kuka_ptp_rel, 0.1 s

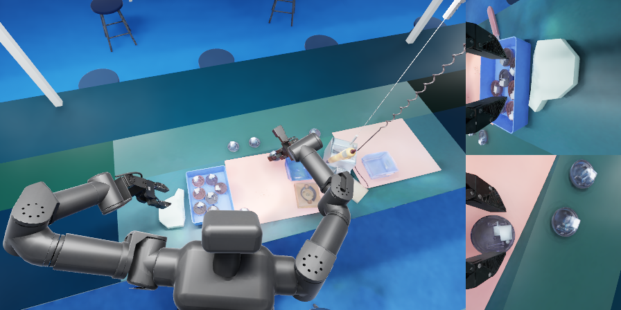R joints -75 -33 79 -62 -58 54 21, 638 -203 46, 33 28 -90, 64 -77 0, 63. L joints -5 124 -29 -135 -114 -9 27, 306 286 164, 17 -47 -87, 94 35 0, 61. Camera -90 -11 1272, 50 2 -87, 8 -100 2

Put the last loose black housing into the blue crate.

R: PTP_REL {A1 -1.54, A2 -1.79, A3 0.30, A4 -4.51, A5 -0.17, A6 1.82, A7 1.04}
R: GRIP(53.0)
L: GRIP(60.1)
